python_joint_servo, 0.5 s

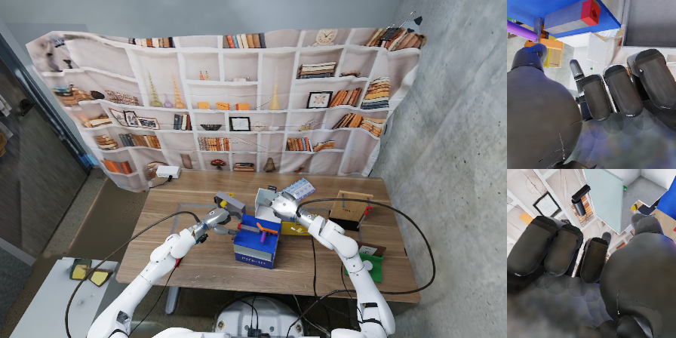R joints -37 -39 -9 -127 -51 28 37, 544 -38 376, 61 21 -77, -58 -54 -61, 36, tips -57 -133 238, -54 -178 238, -21 -135 138, -1 -137 134, 13 -143 127. L joints 56 68 13 -118 -3 -12 -8, 494 109 285, 1 -69 -72, 99 -12 12, 34, tips -65 144 218, -65 187 218, -33 154 123, -15 157 118, 1 164 112. Camera -62 9 1343, 64 3 -77, 4 -100 -1
right.servo_j([-0.639, -0.682, -0.150, -2.219, -0.887, 0.497, 0.651])
right.gripper.move(0.036)
right.move_thumb(-0.057, -0.133, 0.238)
right.move_index(-0.054, -0.178, 0.238)
right.move_middle(-0.021, -0.135, 0.138)
right.move_ring(-0.001, -0.137, 0.134)
right.move_little(0.013, -0.143, 0.127)
left.servo_j([0.984, 1.179, 0.220, -2.052, -0.057, -0.215, -0.142])
left.gripper.move(0.034)
left.move_thumb(-0.065, 0.144, 0.218)
left.move_index(-0.065, 0.187, 0.218)
left.move_middle(-0.033, 0.154, 0.123)
left.move_ring(-0.015, 0.157, 0.118)
left.move_little(0.001, 0.164, 0.112)

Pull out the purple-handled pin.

right.servo_j([-0.628, -0.839, -0.284, -2.460, -1.219, 0.770, 0.594])
right.gripper.move(0.038)
left.gripper.move(0.036)
left.move_index(-0.064, 0.186, 0.218)
